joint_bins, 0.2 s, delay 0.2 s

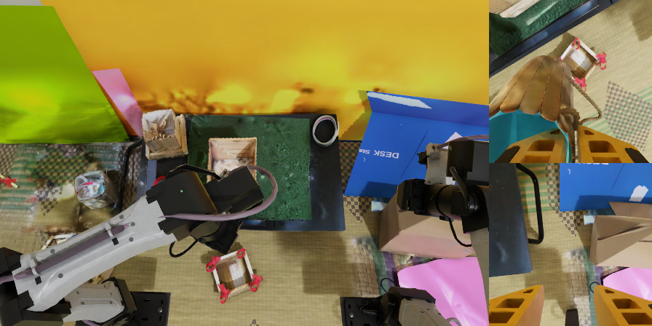R joints -5 60 63 -69 0 1, 227 -328 396, 41 -3 -91, -9 -100 -1, 35. L joints -59 83 82 -81 -1 -30, 139 83 391, 9 -10 -99, -48 -88 5, 5. Camera -30 36 1069, 43 0 -90, 2 -100 1

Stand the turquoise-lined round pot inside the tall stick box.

128 128 128 128 128 128 95 141 139 157 127 127 119 0
